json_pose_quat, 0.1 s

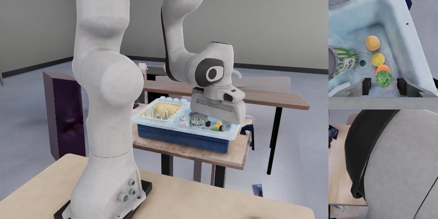R 332 -204 84, -1 0 -100, -35 -94 1, 46. Camera -474 -352 467, 85 36 -37, 39 -92 -1
{"arm": {"position": [0.332, -0.204, 0.084], "rotation": [0.003, 0.985, -0.175, -0.004], "gripper": 0.046}}

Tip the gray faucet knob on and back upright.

{"arm": {"position": [0.336, -0.201, 0.148], "rotation": [0.002, 0.987, -0.160, -0.004], "gripper": 0.047}}
